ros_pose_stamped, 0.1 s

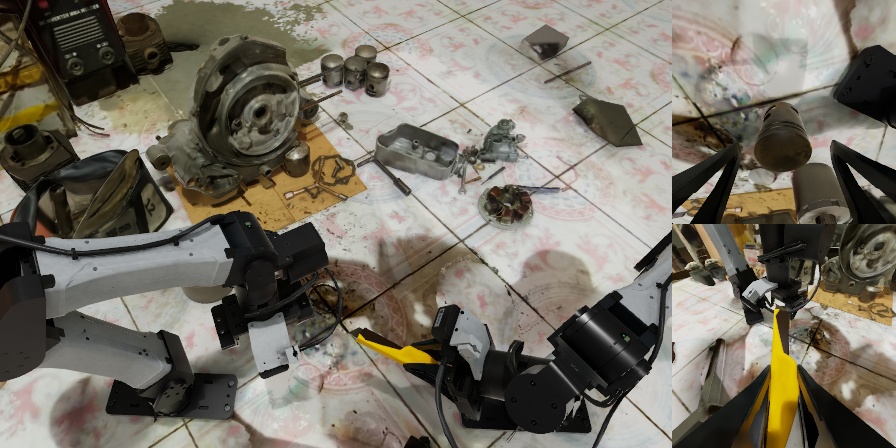R 16 -92 176, 31 84 -45, 93 -37 -4, 27. L 92 132 79, 0 2 -100, -41 91 2, 95. Camera -210 10 801, 58 2 -81, 4 -100 0
right_pose: {position: {x: 0.0161, y: -0.0919, z: 0.1759}, orientation: {x: -0.710, y: -0.472, z: -0.423, w: 0.308}}
right_gripper: {position: 0.0274}
left_pose: {position: {x: 0.0916, y: 0.1322, z: 0.0788}, orientation: {x: 0.211, y: -0.978, z: -0.008, w: 0.000}}
left_gripper: {position: 0.0950}

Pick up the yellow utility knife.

right_pose: {position: {x: 0.0162, y: -0.0919, z: 0.1758}, orientation: {x: -0.709, y: -0.472, z: -0.424, w: 0.308}}
right_gripper: {position: 0.0000}
left_pose: {position: {x: 0.0917, y: 0.1323, z: 0.0787}, orientation: {x: 0.211, y: -0.977, z: -0.008, w: 0.000}}
left_gripper: {position: 0.0911}
